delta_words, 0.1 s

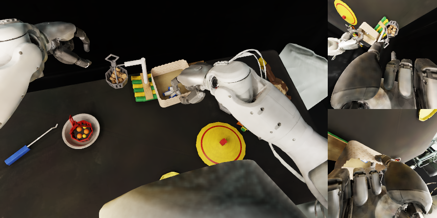R 49 659 345, -26 96 -8, 32 0 -95, 2, tips -47 -86 193, -45 -93 193, -28 -75 100, -8 -78 94, 10 -86 82. L -216 515 398, 29 95 9, -22 -2 97, 35, tips -49 74 196, -47 118 196, -26 77 97, -6 80 93, 13 86 84. Camera 788, 0 91 42, 100 0 0

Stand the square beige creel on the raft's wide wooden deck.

R right 25 down 22 away 47 cw 3 close 2r500500500 L right 0 tipaway 0 open 3t500500500i500500500l500500500
